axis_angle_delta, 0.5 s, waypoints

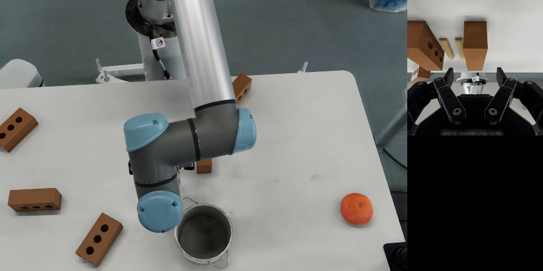R 483 242 81, -63 -34 -70, 48 -88 0, 75. Camera 842 485 973, -43 -17 -88, -40 92 2

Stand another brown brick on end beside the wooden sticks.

position: 8.4 -17.3 -0.3; rotation: 0.01 -0.03 -1.00 18.5; gripper: 7.4
